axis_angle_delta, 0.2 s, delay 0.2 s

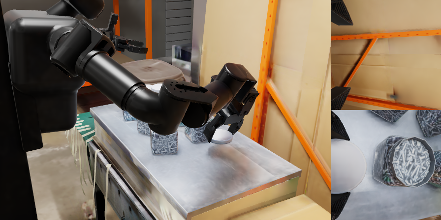R 471 -249 215, 1 42 -91, 100 -1 1, 90. L 484 332 418, 94 -25 -23, -26 -96 -2, 103. Camera -245 -1157 813, 44 81 -39, 88 -48 0

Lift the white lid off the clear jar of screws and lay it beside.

right position: 0.0 0.1 -2.7; rotation: 0.31 0.48 0.82 0.2; gripper: 7.2
